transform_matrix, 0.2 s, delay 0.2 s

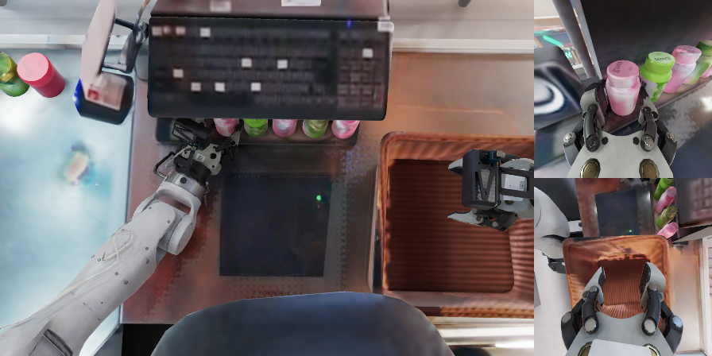R 330 -274 271, 11 63 -77, 99 -17 0, 62. L 544 74 57, 87 -48 -9, -48 -88 1, 51. Camera 193 7 958, 24 -1 -97, -4 -100 0
right matrix: 0.131 0.986 0.108 0.330 0.759 -0.170 0.628 -0.274 0.638 -0.001 -0.770 0.271; gripper: 0.062
left matrix: 0.084 -0.483 0.872 0.544 -0.034 -0.876 -0.482 0.074 0.996 0.011 -0.090 0.057; gripper: 0.051

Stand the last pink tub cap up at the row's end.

right matrix: 0.132 0.985 0.107 0.330 0.759 -0.170 0.628 -0.274 0.637 -0.001 -0.771 0.271
left matrix: 0.091 -0.483 0.871 0.544 -0.028 -0.875 -0.483 0.075 0.995 0.020 -0.093 0.057; gripper: 0.066
